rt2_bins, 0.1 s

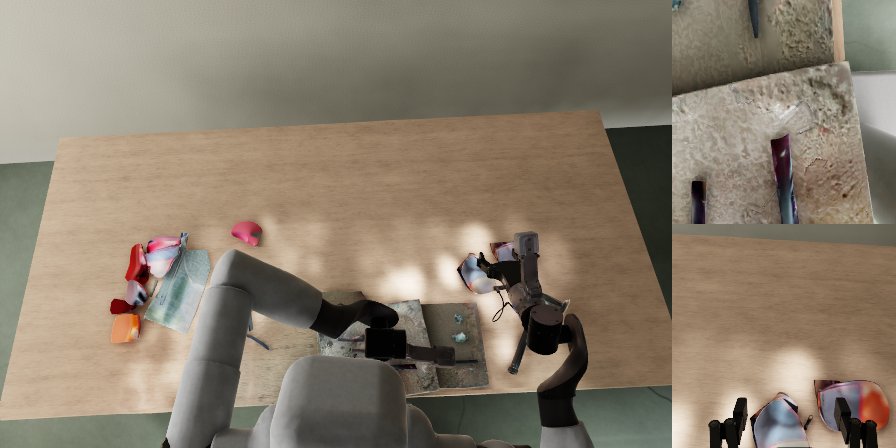R 465 -349 194, 83 10 -55, 14 -99 2, 71. L 229 -73 44, 0 -1 -100, -100 -1 0, 11. Camera -5 0 1304, 44 3 -90, 4 -100 -1

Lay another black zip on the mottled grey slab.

0 128 128 128 128 128 128 0 128 128 130 128 128 128 167
